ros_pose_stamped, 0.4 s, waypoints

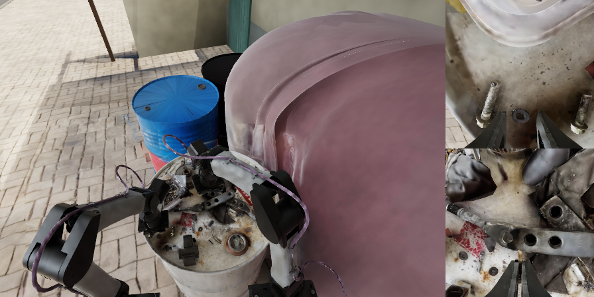R 342 -16 132, 22 18 -96, 36 -93 -9, 2. L 238 172 33, 5 5 -100, 11 -99 -5, 23. Camera -128 -63 834, 70 -4 -72, -7 -100 -2
right_pose: {position: {x: 0.3422, y: -0.0163, z: 0.1325}, orientation: {x: -0.974, y: -0.178, z: -0.125, w: 0.067}}
right_gripper: {position: 0.0021}
left_pose: {position: {x: 0.2384, y: 0.1719, z: 0.0333}, orientation: {x: -0.998, y: -0.052, z: -0.027, w: 0.026}}
left_gripper: {position: 0.0234}

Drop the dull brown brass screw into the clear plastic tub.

right_pose: {position: {x: 0.3618, y: 0.0347, z: 0.1247}, orientation: {x: -0.964, y: -0.213, z: -0.145, w: 0.069}}
right_gripper: {position: 0.0000}
left_pose: {position: {x: 0.2500, y: 0.1597, z: 0.0755}, orientation: {x: -0.994, y: 0.018, z: -0.103, w: -0.030}}
left_gripper: {position: 0.0222}
